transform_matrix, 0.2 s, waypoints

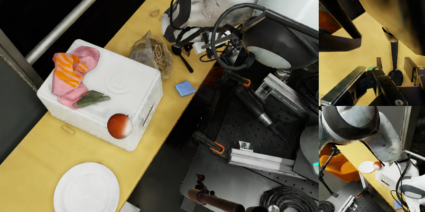R 512 -198 91, 3 -4 -100, 57 82 -1, 40. Camera 333 414 945, 19 -36 -91, -88 -47 0
matrix: -0.821 0.570 0.034 0.512 0.569 0.821 -0.040 -0.198 -0.051 -0.013 -0.999 0.091; gripper: 0.040

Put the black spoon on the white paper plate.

matrix: -0.834 0.551 0.026 0.518 0.552 0.834 0.002 -0.194 -0.021 0.016 -1.000 0.070
